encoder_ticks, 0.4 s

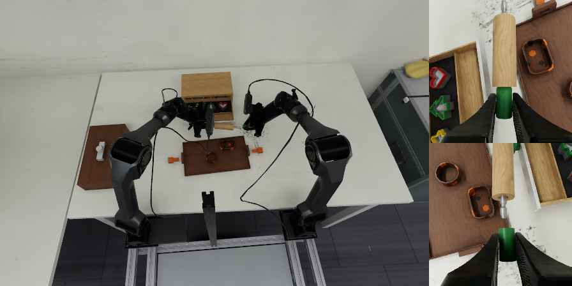R joints 8 103 -73 35 55 -90, 367 -131 125, 14 50 -85, 98 -16 7, 16. L joints -25 112 -84 -36 46 102, 390 23 115, 18 -54 -82, -94 16 -31, 17. Camera -171 18 954, 49 -1 -87, -5 -100 -1
2142,3219,1214,2445,2672,1023,16,1758,3320,1097,1637,2575,3209,17

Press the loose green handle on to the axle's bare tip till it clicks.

2142,3220,1212,2443,2672,1025,0,1757,3321,1092,1635,2565,3205,1
